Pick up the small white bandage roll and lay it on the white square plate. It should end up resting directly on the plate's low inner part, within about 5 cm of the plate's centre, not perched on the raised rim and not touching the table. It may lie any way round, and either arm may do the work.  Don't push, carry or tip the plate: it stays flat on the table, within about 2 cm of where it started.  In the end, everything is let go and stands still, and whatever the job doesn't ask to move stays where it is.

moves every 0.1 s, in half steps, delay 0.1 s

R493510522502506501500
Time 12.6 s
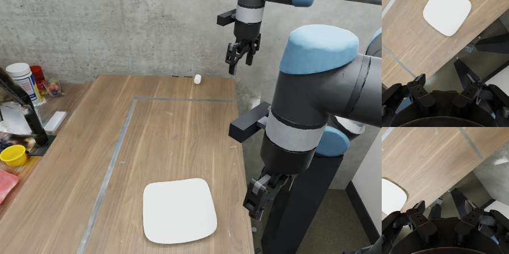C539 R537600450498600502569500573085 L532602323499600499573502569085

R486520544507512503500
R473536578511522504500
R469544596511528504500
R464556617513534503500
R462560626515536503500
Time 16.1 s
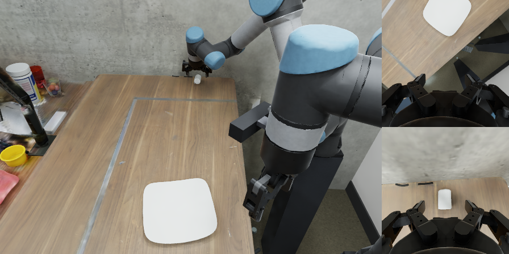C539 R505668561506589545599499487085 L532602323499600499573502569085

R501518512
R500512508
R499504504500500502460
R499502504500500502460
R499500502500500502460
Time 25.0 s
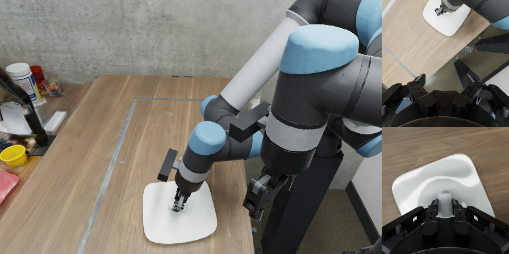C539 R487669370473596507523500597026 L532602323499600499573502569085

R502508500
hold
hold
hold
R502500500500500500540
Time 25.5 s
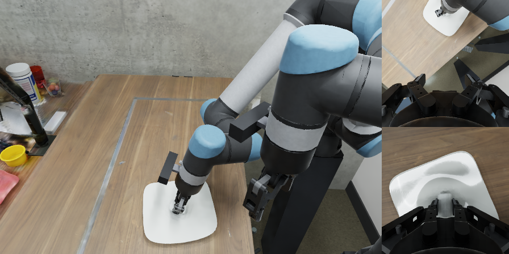C539 R487670370473596506522500597026 L532602323499600499573502569085

R500500500500500500540
R500500500500500500540
R500500500500500500540
R500490500500500500537
R500478500500500500524
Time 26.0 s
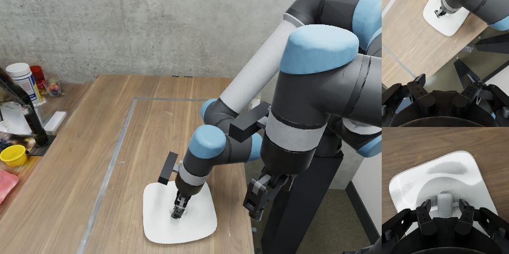C539 R487670370473596507522500597067 L532602323499600499573502569085

R500452498500500500512
R498430499
R498408499
R498398499
R496402499
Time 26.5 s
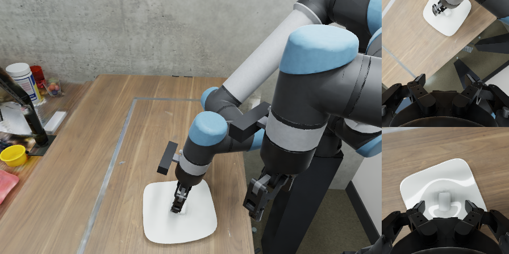C539 R487656370474596507522499597085 L532602323499600499573502569085

R496412499
R496446499
R498472499
R498492499
R496492501
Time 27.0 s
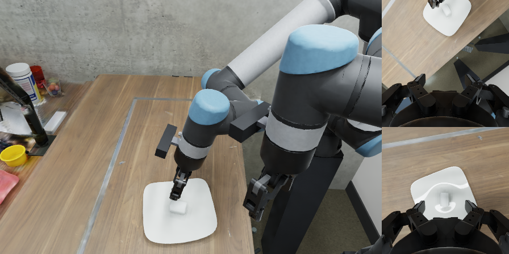C539 R487646370474596507522499597085 L532602323499600499573502569085

R496492501
R496492501
R498494499
R498496500
hold
hold
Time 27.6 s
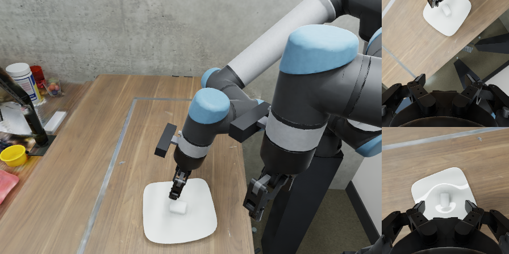C539 R487645370473596507522500597085 L532602323499600499573502569085

hold
hold
hold
hold
hold
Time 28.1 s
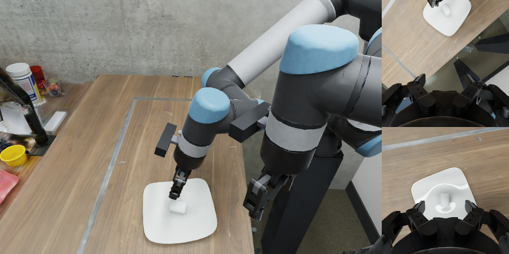C539 R487645370473596507522500597085 L532602323499600499573502569085

hold
hold
hold
hold
hold
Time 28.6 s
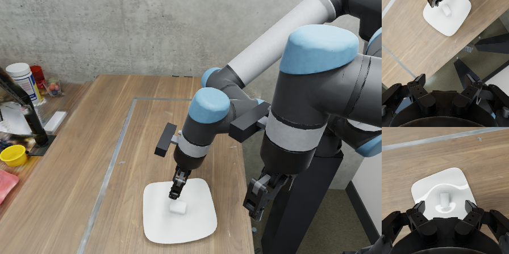C539 R487645370473596507522500597085 L532602323499600499573502569085

hold
hold
hold
hold
hold
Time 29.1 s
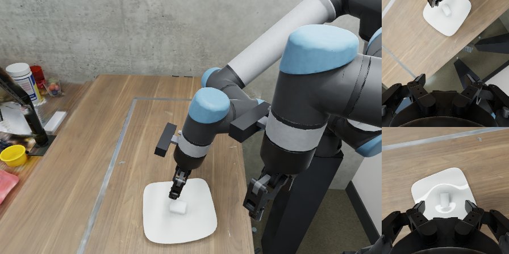C539 R487645370473596507522500597085 L532602323499600499573502569085

done
